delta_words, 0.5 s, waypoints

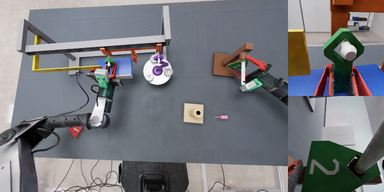R 376 573 221, -76 3 65, 0 -100 5, 97. L -167 522 209, 14 10 99, 99 -1 -14, 19. Camera 717, -7 99 15, 100 7 0

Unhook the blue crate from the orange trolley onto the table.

R right 0 tipaway 0 open 1 L up 6 near 5 tipaway 0 close 17
